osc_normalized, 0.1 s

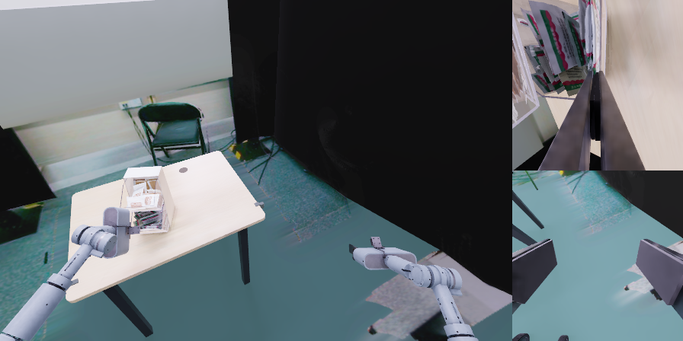R 624 -388 80, 69 3 -72, 3 -100 -1, 88. L 682 480 104, 62 4 -79, -78 -8 -62, 0. Base. Camera 118 -2 887, 76 2 -65, 1 -100 -1

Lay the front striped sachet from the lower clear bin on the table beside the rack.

[0.000, 0.000, 0.000, 0.000, 0.000, 0.000, -0.99, -0.017, -0.004, 0.031, 0.000, 0.000, 0.000, 1.00, 0.000, 0.000, 0.000]
